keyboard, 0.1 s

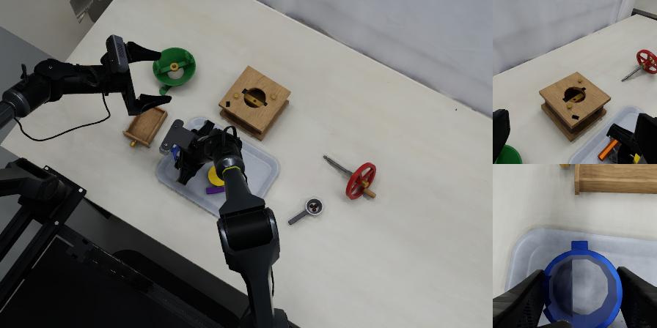R -149 1244 428, -46 87 20, 40 0 92, 54. L -185 1044 534, 88 41 23, 25 0 -97, 100. Camera 1307, 0 95 31, 100 0 0

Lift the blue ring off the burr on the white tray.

R> d13 r9 w3 i1 e2 l1 x12
